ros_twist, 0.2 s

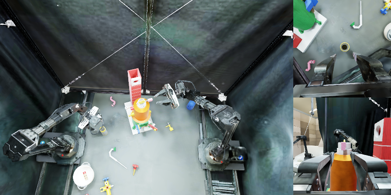R 237 -71 313, -39 86 32, 91 40 3, 31. L 129 279 123, -22 -44 -87, -87 50 -4, 55. Camera -207 7 1226, 44 -2 -90, 4 -100 4

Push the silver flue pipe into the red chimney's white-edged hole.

right_twist: {linear: {x: -0.001, y: -0.001, z: 0.000}, angular: {x: 0.00, y: 0.00, z: 0.00}}
right_gripper: {position: 0.032}
left_twist: {linear: {x: -0.004, y: -0.002, z: -0.009}, angular: {x: 0.00, y: 0.00, z: 0.00}}
left_gripper: {position: 0.055}
